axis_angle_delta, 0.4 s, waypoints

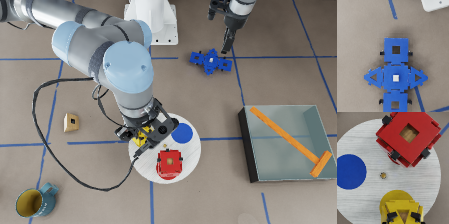R 633 -30 228, 0 0 -100, 65 -76 0, 47. L 257 298 151, 0 0 -100, -95 31 0, 88. Camera 846 8 819, -41 7 -91, 5 100 5

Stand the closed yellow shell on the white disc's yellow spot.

right position: 0.0 0.6 -1.3; rotation: 0.56 -0.56 0.60 0.3; gripper: 0.6
left position: 0.0 0.0 0.0
